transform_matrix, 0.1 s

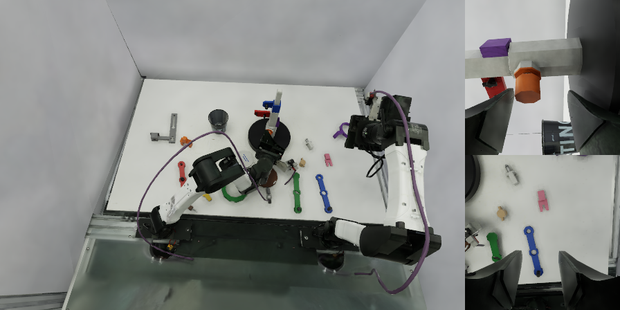R 268 -341 252, 56 -5 -83, -7 -100 1, 45. L 381 -66 83, 95 -31 -2, 0 7 -100, 63. Camera -159 42 930, 47 3 -88, 6 -100 0
right matrix: 0.824 -0.069 0.562 0.268 -0.052 -0.998 -0.045 -0.341 0.564 0.008 -0.826 0.252; gripper: 0.045
left matrix: -0.311 -0.003 0.950 0.381 -0.948 0.069 -0.310 -0.066 -0.064 -0.998 -0.025 0.083; gripper: 0.063

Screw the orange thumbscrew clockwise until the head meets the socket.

right matrix: 0.825 -0.068 0.562 0.268 -0.052 -0.998 -0.044 -0.341 0.563 0.007 -0.826 0.252; gripper: 0.046
left matrix: -0.319 -0.140 0.937 0.384 -0.863 -0.365 -0.348 -0.071 0.391 -0.920 -0.005 0.096; gripper: 0.064
